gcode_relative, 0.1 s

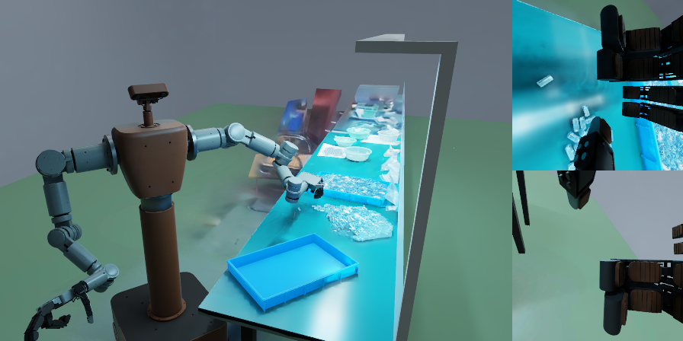R 472 -446 -15, 67 23 -70, -23 97 10, 144, tips -79 -43 124, -125 -204 92, -101 -217 86, -14 -82 62, 5 -92 53. L 206 766 61, -12 9 -99, -77 62 15, 35, tips -72 78 104, -75 122 111, -52 134 110, -12 83 61, 8 92 53. Base. Camera 1593 -465 863, -80 50 -34, 53 85 0

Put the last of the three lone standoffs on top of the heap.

T1 G91 G1 X0.0 Y0.0 Z0.0 A0.0 B0.0 C0.0 S144.0
T2 G91 G1 X-6.7 Y-28.1 Z-10.4 A0.7 B0.4 C7.9 S36.2
M100 (base) 0.0 0.0 0.1
